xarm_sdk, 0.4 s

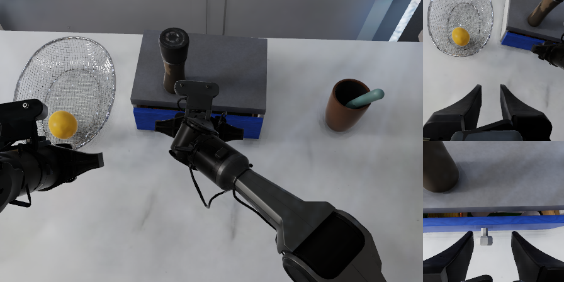R 468 16 94, 62 -7 -79, -9 -100 2, 49. L 303 224 247, 54 -10 -83, 7 -98 17, 25. Camera 5 7 861, 49 -1 -87, 2 -100 3
right.set_servo_cartesian([467.7, 16.4, 94.3, 178.6, -38.2, -4.0])
right.set_gripper_position(420)
left.set_servo_cartesian([302.8, 224.4, 247.0, 168.6, -31.6, 10.3])
left.set_gripper_position(214)

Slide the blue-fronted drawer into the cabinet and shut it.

right.set_servo_cartesian([449.7, 27.5, 122.2, 179.5, -38.2, -3.1])
right.set_gripper_position(424)
left.set_servo_cartesian([302.9, 224.3, 247.1, 168.7, -31.7, 10.2])
left.set_gripper_position(223)
